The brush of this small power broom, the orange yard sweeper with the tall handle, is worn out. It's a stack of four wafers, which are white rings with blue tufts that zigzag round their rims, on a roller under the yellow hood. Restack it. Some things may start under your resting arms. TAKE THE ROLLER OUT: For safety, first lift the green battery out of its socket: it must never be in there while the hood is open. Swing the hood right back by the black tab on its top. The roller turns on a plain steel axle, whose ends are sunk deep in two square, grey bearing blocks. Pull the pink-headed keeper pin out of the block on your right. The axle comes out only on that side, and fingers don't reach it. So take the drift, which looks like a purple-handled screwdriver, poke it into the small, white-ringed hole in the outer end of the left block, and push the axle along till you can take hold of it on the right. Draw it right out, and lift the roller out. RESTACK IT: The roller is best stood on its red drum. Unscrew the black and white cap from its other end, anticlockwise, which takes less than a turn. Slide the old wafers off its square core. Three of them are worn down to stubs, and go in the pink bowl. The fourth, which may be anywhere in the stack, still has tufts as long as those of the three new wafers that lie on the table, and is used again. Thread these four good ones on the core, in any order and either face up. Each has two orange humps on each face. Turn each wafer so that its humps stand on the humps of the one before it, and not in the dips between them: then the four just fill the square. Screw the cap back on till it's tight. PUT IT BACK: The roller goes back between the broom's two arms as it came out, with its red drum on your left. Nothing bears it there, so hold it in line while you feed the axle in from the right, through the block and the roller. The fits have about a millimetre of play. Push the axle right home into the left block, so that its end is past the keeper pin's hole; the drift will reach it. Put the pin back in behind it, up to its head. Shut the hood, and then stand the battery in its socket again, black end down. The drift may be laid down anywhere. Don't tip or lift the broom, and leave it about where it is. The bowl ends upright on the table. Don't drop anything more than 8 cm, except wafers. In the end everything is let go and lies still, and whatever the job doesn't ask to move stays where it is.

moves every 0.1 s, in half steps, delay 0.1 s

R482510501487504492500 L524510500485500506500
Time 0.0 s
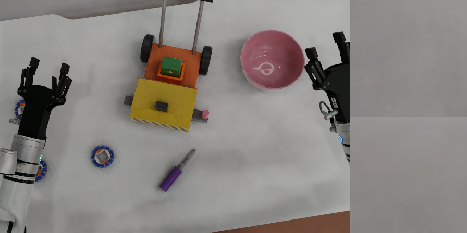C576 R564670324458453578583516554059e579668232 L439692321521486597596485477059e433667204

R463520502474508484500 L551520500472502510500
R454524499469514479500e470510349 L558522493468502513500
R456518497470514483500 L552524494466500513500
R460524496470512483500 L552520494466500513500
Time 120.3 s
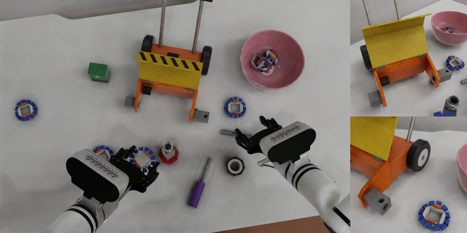C576 R542737302466571562588500548058e601660211 L484714279540571558583500444052e401639222

L515494494500510500490e497500491
L515494494500510498490e496504487
L513496492499508496490
L509496495500508500490
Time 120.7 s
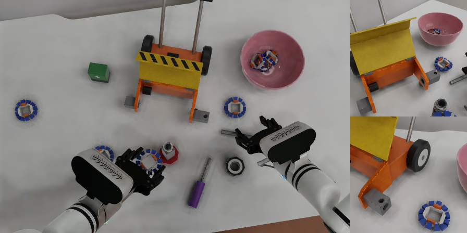C576 R542737302466571562588500548058e601660211 L488713278544571555578500437052e401638222

L504496499
L504498499
hold
hold
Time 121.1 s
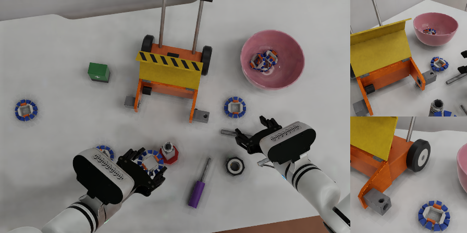C576 R542737302466571562588500548058e601660212 L488713277545571554576500436052e401637223

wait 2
R486512524 L514500514
R474524548 L526502528
R471516544 L522500528
R474514534 L525500530
R477518533 L530504537e527518523
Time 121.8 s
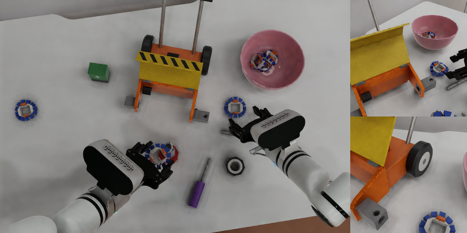C576 R539741310466571562588499548058e597663219 L492713281546571553576500435052e404638228

R477518533 L525506530e523522510
R479516531 L516514515
R487508518500500500460 L505518507
R491500505500500500460 L501518504
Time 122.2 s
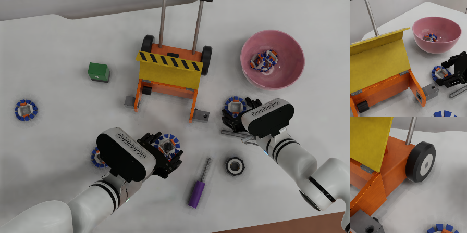C576 R536744316466571562588499548055e593664225 L497715286546571554576500435052e408641230

R496500499500502500460 L498524502
R498500500500502502460 L498526500
R498500498500500502460 L500528498e506524477
L500530500e506526475
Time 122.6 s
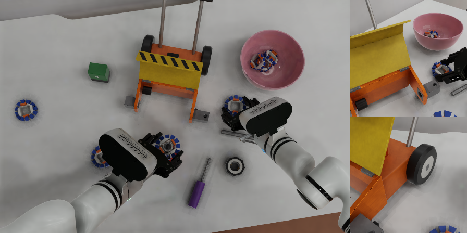C576 R535744317467571563588500547051e592665225 L497720287546571554576500435052e410644229

L498542500
L498550500
L498536498
L500530498
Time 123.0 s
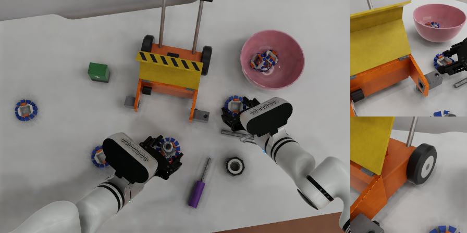C576 R535744316466571562588500548051e593665225 L497728287546571554576500435052e412649224

L500532500
L498534498
L498526500
L500516500
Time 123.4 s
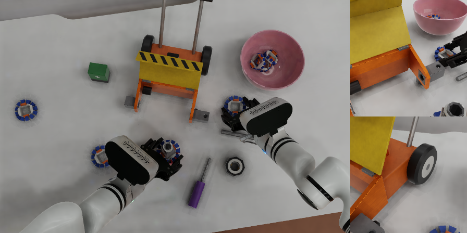C576 R535744316466570562588500548051e593665225 L497733287546571554576500435052e414652222

L500514500e507514483
L500514498e507514481
L498516498
L498514500
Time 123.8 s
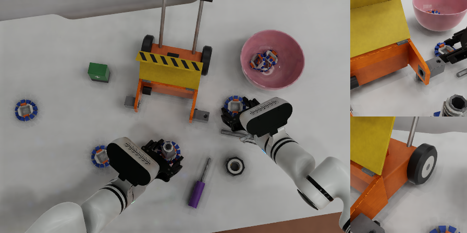C576 R535744316466570562588500548051e593665225 L497736286546571554576500435052e415654220

L498514502
L498514502
L498508502
hold
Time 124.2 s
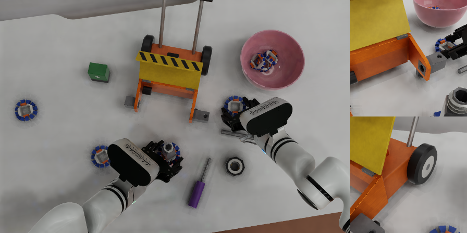C576 R535744316466570562588500548051e593665225 L497739286546571554576500435052e416656219

hold
hold
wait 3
R499482496 L500500500500500500514
R499462492500498500490 L500500500500500500508
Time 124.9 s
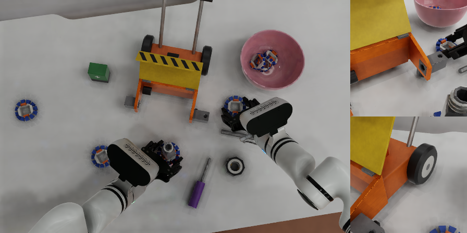C576 R535744316466571562588500548051e593664225 L497739287546571554576500435052e417656219

R496458477500492500490 L500500500500500500506
R496466463500488500490
R494470446500482498490
R494468438500478498490
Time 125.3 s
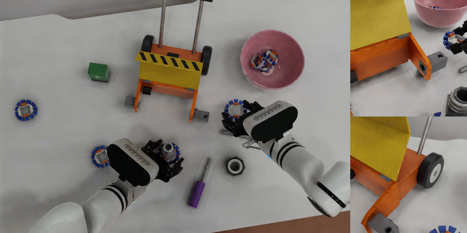C576 R534736310462570560585500553051e600661223 L497739287546571554576500435058e416656219

R493470440500480500490
R489468444500480500490 L486478484500498500500
R483466443500478500490 L471458467500494500500
R484470449500480500490 L465458466500492500500
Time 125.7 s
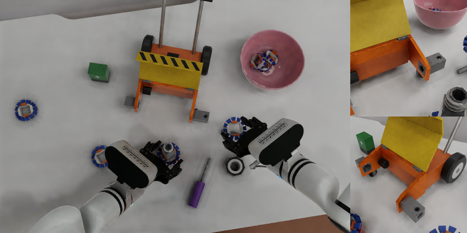C576 R532729298454571554576500566051e609654221 L495736284545571554577500436058e415655217

R472470457500480500490 L460466471498482500500
R456464460500476500490 L455466475500472500500
R460468471502480500490 L465476478500476500500e508518424
R459472477502482498490 L460486485498478500500e508512435
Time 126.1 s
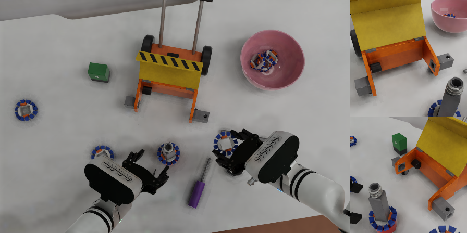C576 R525723289446570546565500576051e613649224 L487729279537571560585500447058e411655205

R447472475500480498490 L448490494498474498500
R439464478500478500490 L444494495500474500500
R443466479500478500490 L440496496500474500500
R440466480502478500490 L435496500500474500500
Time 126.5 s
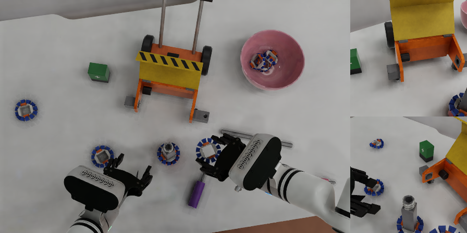C576 R515717284440571538554500584051e613649232 L477727278526571566593500463058e412656193

R440468480502478500490 L433498501500476500500
R463482488500488500490 L431500503500474500500
R486494496 L428500505500474500500
L434500506498476500500
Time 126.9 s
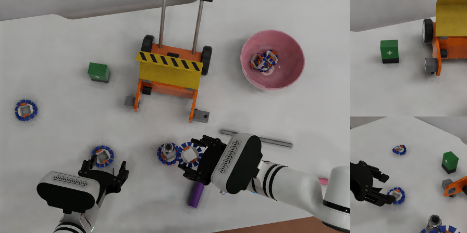C576 R506713281437571531545500590051e610648240 L463726279514571569598500481058e414656185

R496496499 L434498510500476500500
R496496499 L431498513500474500500
R496496501 L433502514500474500500
L436502518500474500500
